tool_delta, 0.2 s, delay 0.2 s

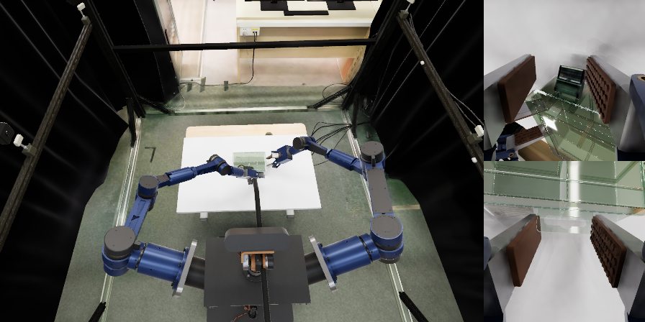R 156 1337 750, -55 83 13, -3 -17 98, 39. L 99 1335 651, 56 78 27, -83 54 16, 40. Camera 1370, 0 87 49, 100 0 0

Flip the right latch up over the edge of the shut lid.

R504498502500501501461 L499506494501500501499
